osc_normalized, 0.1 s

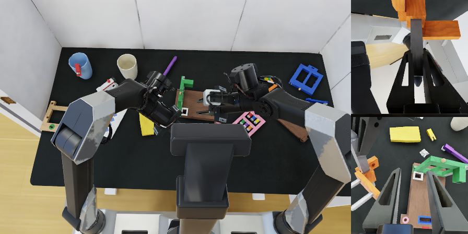R 314 -29 236, 16 77 -61, 97 -2 23, 34. L 245 27 187, -28 -67 -69, 66 -65 37, 14. Camera -30 40 968, 39 1 -92, 1 -100 -1

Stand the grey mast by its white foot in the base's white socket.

[-0.040, 0.032, -0.043, -0.043, 0.104, -0.092, 0.29, 0.070, 0.042, -0.003, 0.040, 0.102, 0.148, 1.00]
